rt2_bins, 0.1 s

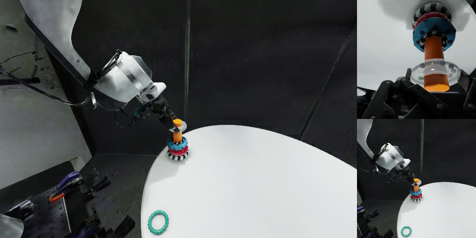R 594 -50 164, 44 -40 -81, 66 76 -2, 84. Camera 254 -417 473, 60 64 -48, 72 -69 -1

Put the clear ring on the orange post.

0 128 128 122 128 128 128 52
